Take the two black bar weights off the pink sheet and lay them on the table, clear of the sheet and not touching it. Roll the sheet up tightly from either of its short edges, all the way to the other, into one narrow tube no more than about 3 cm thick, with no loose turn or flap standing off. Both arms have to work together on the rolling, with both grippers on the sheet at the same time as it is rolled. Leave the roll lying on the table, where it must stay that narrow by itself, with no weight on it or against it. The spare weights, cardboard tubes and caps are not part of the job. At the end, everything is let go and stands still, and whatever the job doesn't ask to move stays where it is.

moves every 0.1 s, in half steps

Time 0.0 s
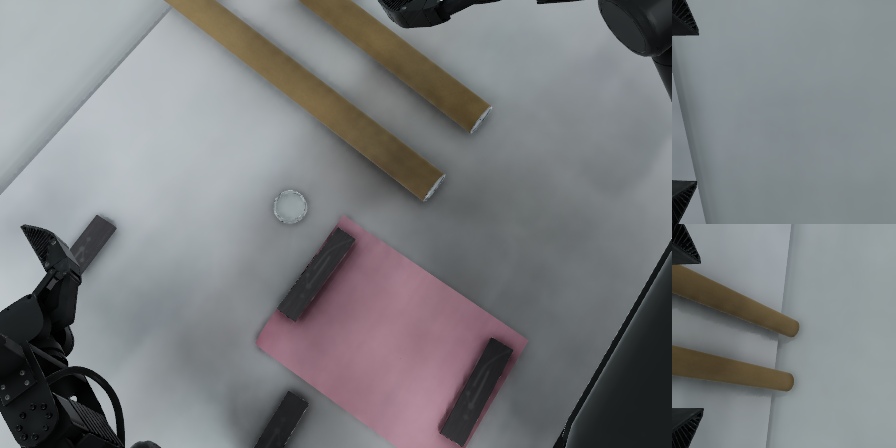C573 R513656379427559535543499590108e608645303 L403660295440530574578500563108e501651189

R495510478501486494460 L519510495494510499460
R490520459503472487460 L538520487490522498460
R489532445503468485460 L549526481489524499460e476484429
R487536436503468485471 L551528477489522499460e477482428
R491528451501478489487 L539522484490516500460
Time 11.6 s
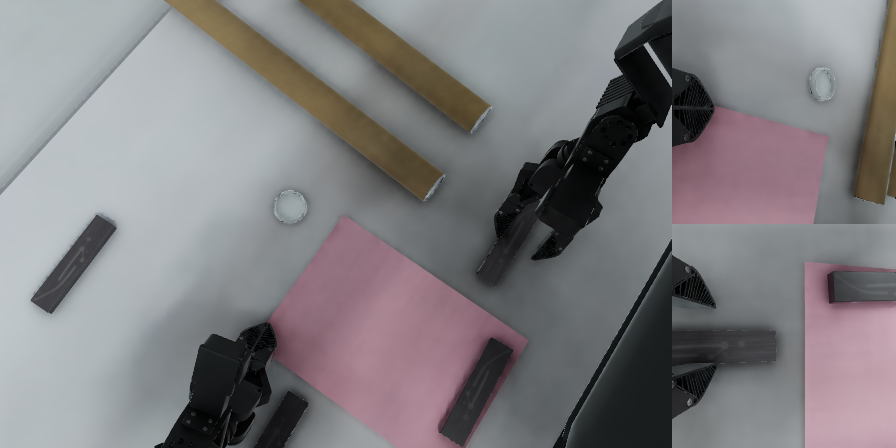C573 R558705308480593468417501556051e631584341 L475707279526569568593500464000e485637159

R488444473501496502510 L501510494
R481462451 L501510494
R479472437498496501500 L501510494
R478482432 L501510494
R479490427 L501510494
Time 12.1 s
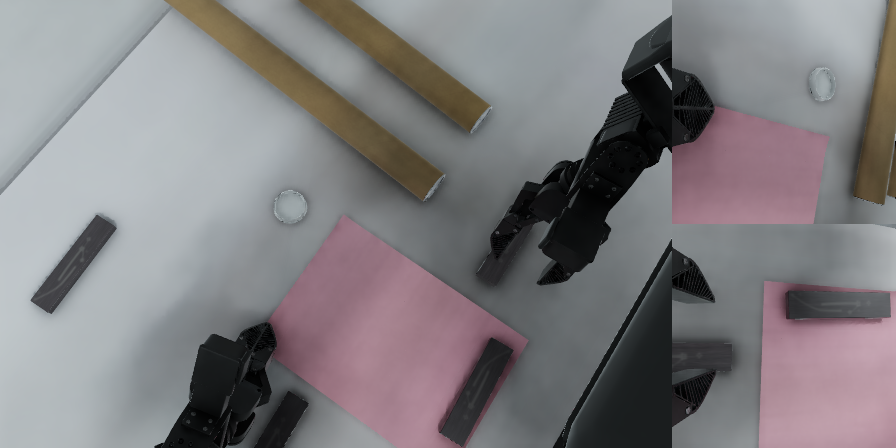C573 R555697297480593470416500554057e631586341 L475707279526569568593500464000e485637159

R478492420497498503500 L501510494
R481492420497496503500 L501510494
R483492419 L501510494
R481492417497498500500 L501510494
R482492421 L501510494
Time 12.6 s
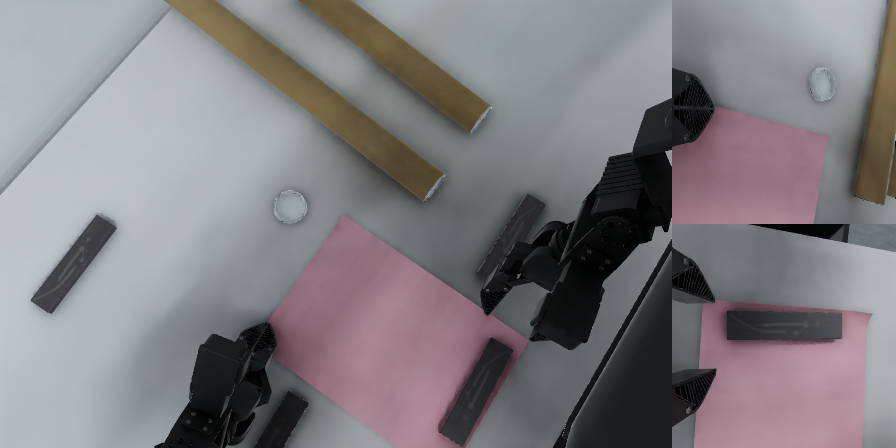C573 R550696279481593470414499552057e632606333 L475707279526569568593500464000e485637159

R483492431496498501500 L501510494
R486494445 L501510494
R489496458497498500500 L501510494
R492496468 L501510494
R494496477 L501510494
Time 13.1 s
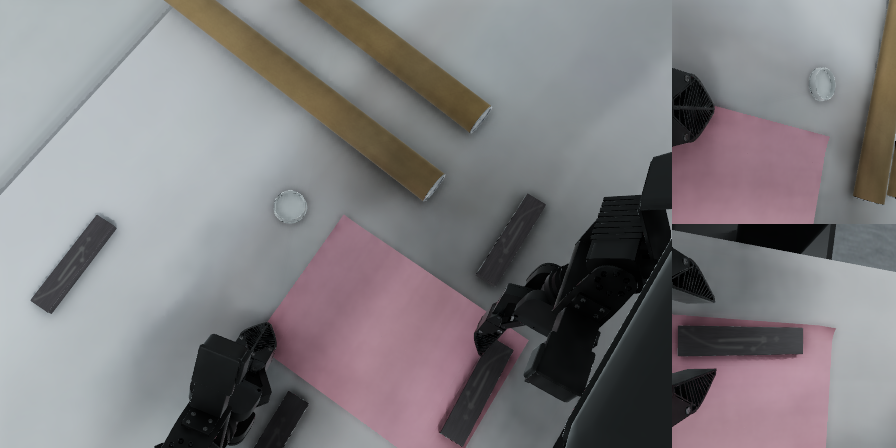C573 R548695268481593468414500550057e628619327 L475707279526569568593500464000e485637159

R494498479500498500500 L501510494
R494498479 L501510494
R495498484e499518483 L501510494
R496500488e503516482 L501510494
R499500483497498500500 L501510494
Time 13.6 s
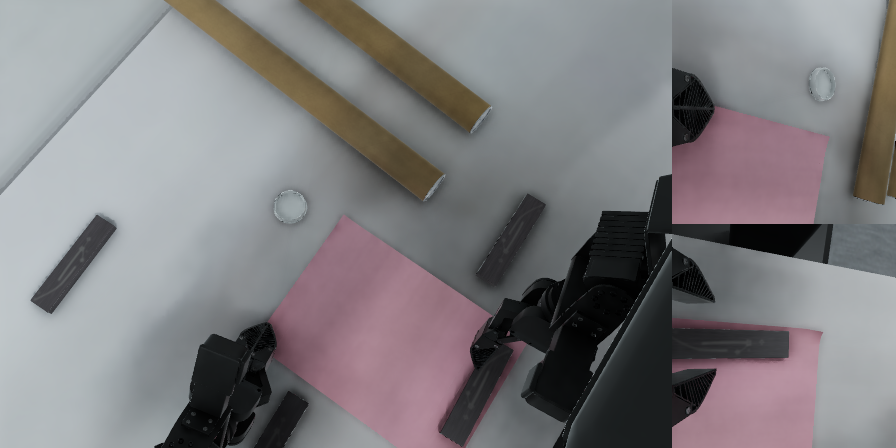C573 R546695264481593468413499549057e626624324 L475707279526569568593500464000e485637159

R499500486 L501510494
R501500492 L501510494
R499502498 L501510494
L501510494
L501510494
L501510494
L501510494
L501510494
L501510494
L501510494
L501510494
L501510494
L501510494
L501510494
R491516492502502499500 L501510494
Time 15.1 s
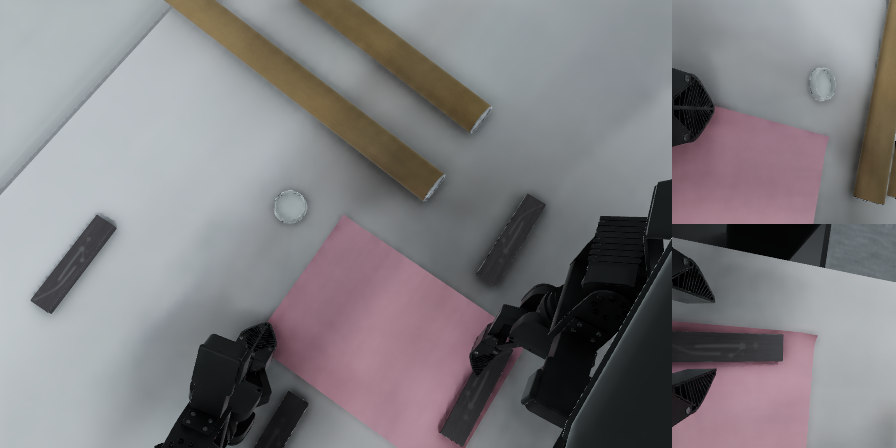C573 R546695263481593467413500549057e626625323 L475707279526569568593500464000e485637159

R485532484 L501510494
R484538477500502500500 L501510494
R486540483500504500500 L501510494
R493538488 L501510494
R498534494500504500500 L501510494
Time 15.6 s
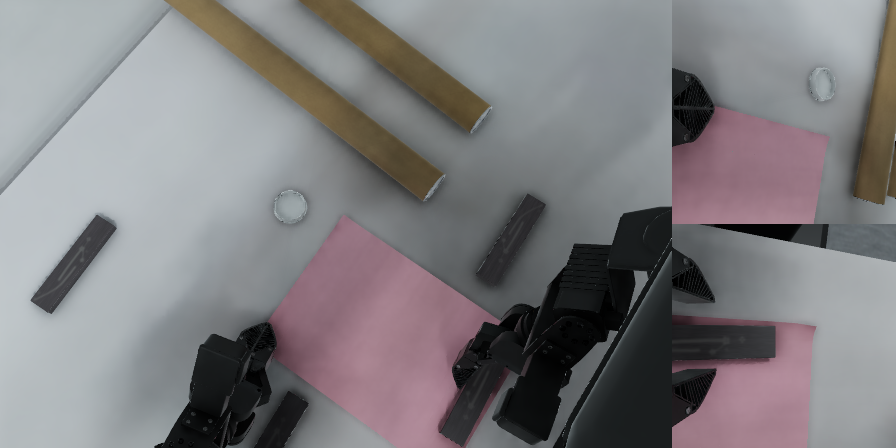C573 R542705260481593469414500552057e623631318 L475707279526569568593500464000e485637159

R502528499e514506479 L501510494
R503522495e512504483 L501510494
R503512497499500498461 L501510494
R500504497500500500461 L501510494
R500500497500500500470 L501510494
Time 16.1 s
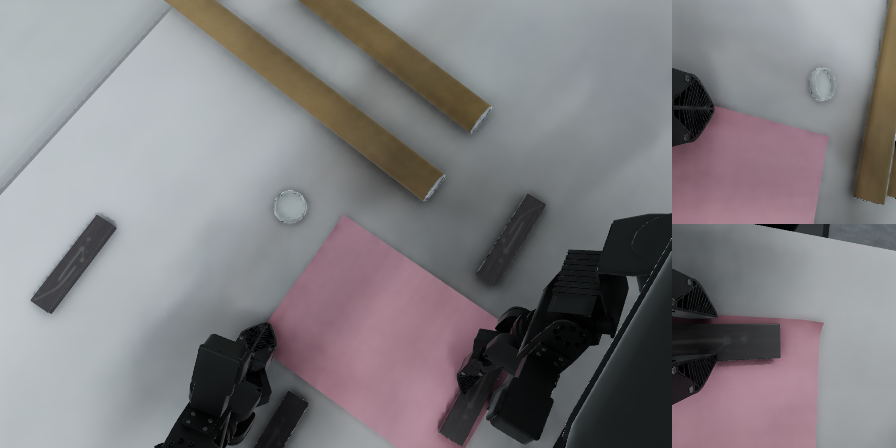C573 R542708260480593469415500552032e624632316 L475707279526569568593500464000e485637159

R502500496500500500487 L501510494
R503500497500500500487 L501510494
R503500497500500500487 L501510494
L501510494
L501510494
R505480496 L501510494
R506462495 L501510494
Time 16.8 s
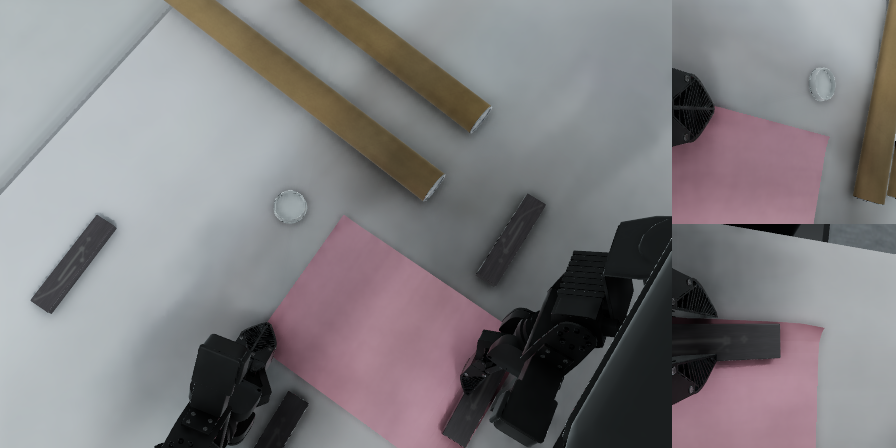C573 R543706259481593469415500553032e625631316 L475707279526569568593500464000e485637159

R507442496 L501510494
R513434503498502501490 L501510494
R526454525e540458517 L501510494
R536478548e563428526 L501510494
R538492556 L501510494
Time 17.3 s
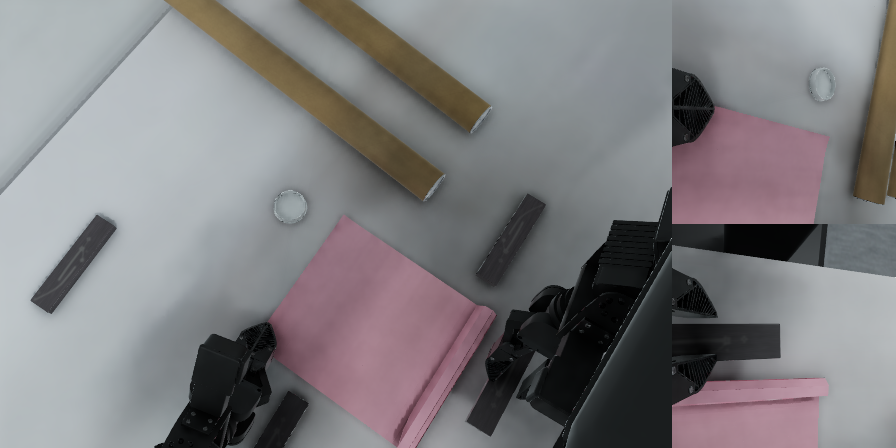C573 R549696264480593468415501553032e631621321 L475707279526569568593500464000e485637159

R534496560 L501510494
R536498563 L501510494
R538502572503502500490 L501510494
R540502571 L501510494
R541504572506502501490 L501510494
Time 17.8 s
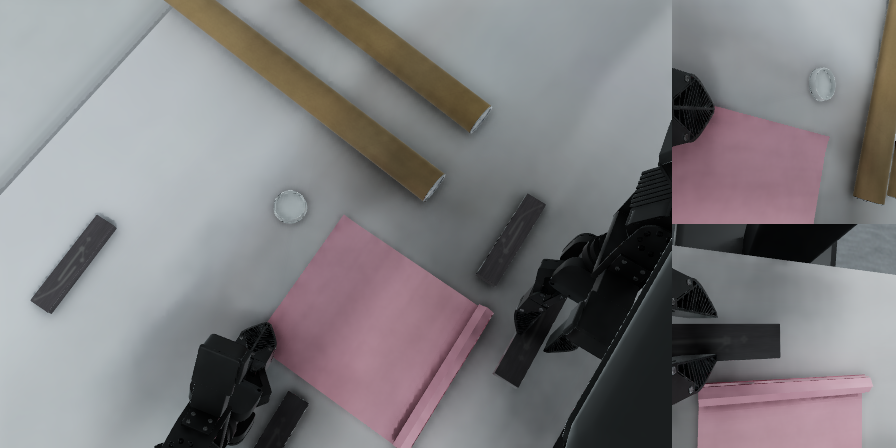C573 R559696278479592467417500555032e636596334 L475707279526569568593500464000e485637159

R542506574 L501510494
R543506571 L501510494
R542506574 L501510494
R537506565 L501510494
R533518553503500497490 L501510494
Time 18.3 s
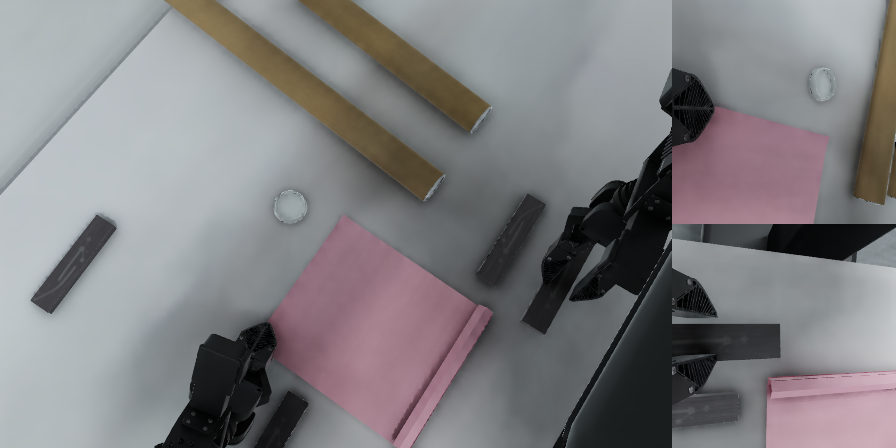C573 R568697293479593469417500555032e624570346 L475707279526569568593500464000e485637159

R524526542e484484508 L501510494
R519526536e489494506 L501510494
R514514520 L501510494
R505516509500502500490 L501510494
R500520503 L501510494
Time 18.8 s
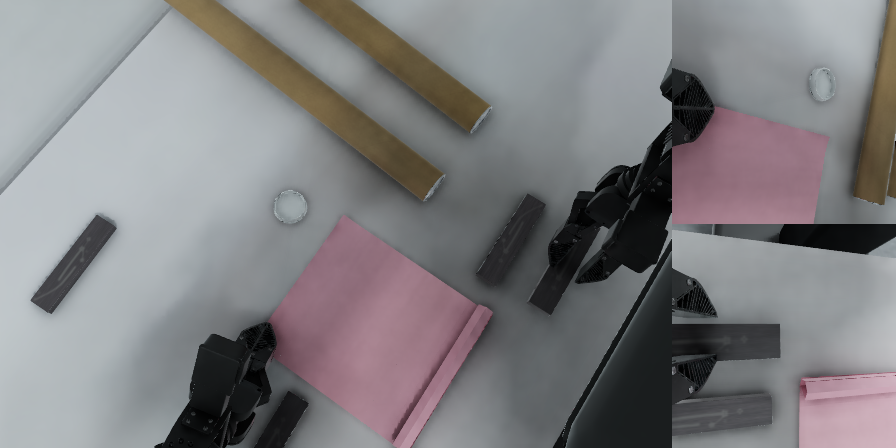C573 R572702299480593469417500556032e623569346 L475707279526569568593500464000e485637159

R498522501 L501510494
R497518503 L501510494
R498514501 L501510494
R497514503 L501510494
R497514503 L501510494
